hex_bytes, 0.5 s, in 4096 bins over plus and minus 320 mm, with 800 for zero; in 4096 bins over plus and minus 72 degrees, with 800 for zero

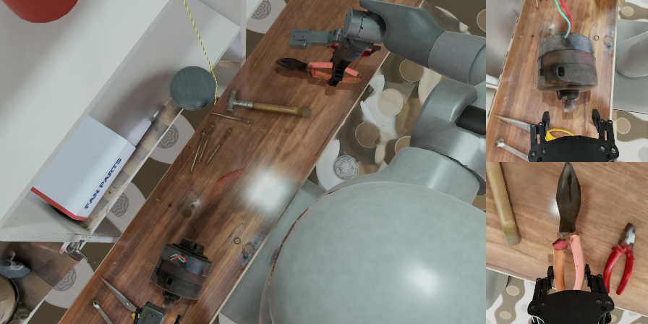R 235 1169 447, -9 100 1, 15 1 99, 51. L -186 1119 -158, 22 82 53, 93 0 -38, 70. Camera 1238, 0 98 17, 100 0 0

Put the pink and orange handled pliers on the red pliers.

79A8AA91B7EB7FF8B7D9E800800800800800800000
